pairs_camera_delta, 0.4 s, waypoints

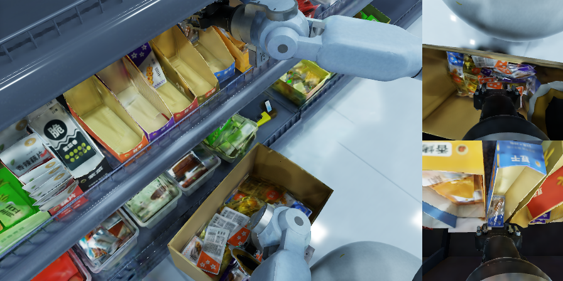R -62 -327 820, -68 -43 59, -70 61 -37, 60. L 92 268 913, -16 32 93, -52 77 -35, 57. Camera 1179, 0 -53 -85

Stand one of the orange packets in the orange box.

R: position x=-1 y=-9 z=-14 grip=+11 | L: position x=+36 y=-20 z=-26 rotation rx=+0.2 ry=+0.0 rz=-0.1 grip=-6
